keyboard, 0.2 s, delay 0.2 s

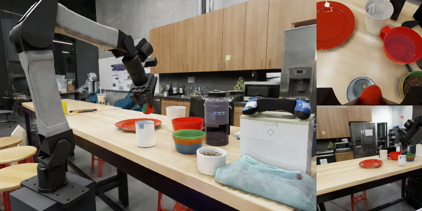R -49 104 759, 28 77 58, 93 -7 -36, 34. Camera 263, 0 13 99, 100 3 0

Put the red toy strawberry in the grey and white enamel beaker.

> a2 f1 w2 x11
